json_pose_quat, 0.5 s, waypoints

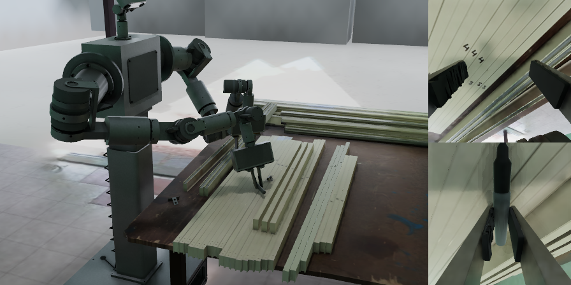R 506 46 79, 28 -11 -95, 78 61 16, 15. L 382 257 147, -7 7 -100, -76 -66 1, 72. Camera 942 -1676 909, -32 88 -34, 94 34 0
{"right": {"position": [0.506, 0.046, 0.079], "rotation": [0.150, 0.442, 0.884, 0.013], "gripper": 0.015}, "left": {"position": [0.382, 0.257, 0.147], "rotation": [0.017, -0.909, 0.415, 0.044], "gripper": 0.072}}

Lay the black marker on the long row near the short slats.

{"right": {"position": [0.506, 0.046, 0.067], "rotation": [0.150, 0.443, 0.884, 0.014], "gripper": 0.009}}
